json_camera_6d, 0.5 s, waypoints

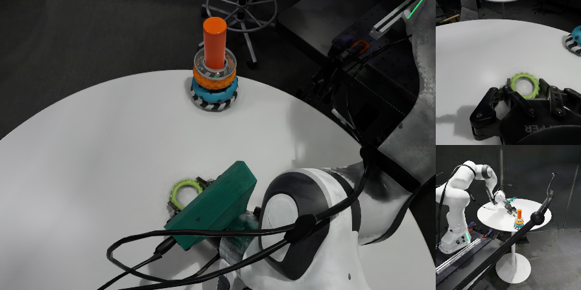R -58 91 578, -56 -26 79, 73 -61 32, 65. Camera 573, 1 -44 -90
{"arm": {"position": [-0.058, 0.091, 0.578], "rotation": [-0.394, -0.754, -0.526, 0.727, -0.605, 0.323], "gripper": 0.065}}

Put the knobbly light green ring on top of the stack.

{"arm": {"position": [-0.033, -0.081, 0.493], "rotation": [-0.309, -0.806, -0.505, 0.838, -0.481, 0.256], "gripper": 0.025}}
